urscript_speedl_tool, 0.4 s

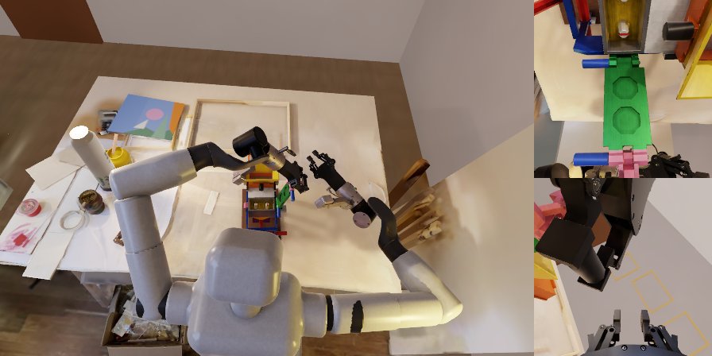R 180 855 682, -66 -28 70, 47 -88 9, 24. L 139 856 581, 64 77 3, -4 0 100, 40. Camera 1152, 2 82 57, 100 -3 0

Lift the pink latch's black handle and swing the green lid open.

speedl(in_tool([0.000, 0.000, 0.000, 0.00, 0.00, 0.00]), a=5) # right
rq_move(165) # right
speedl(in_tool([-0.002, -0.002, 0.011, 0.00, 0.00, 0.00]), a=5) # left
rq_move(153) # left
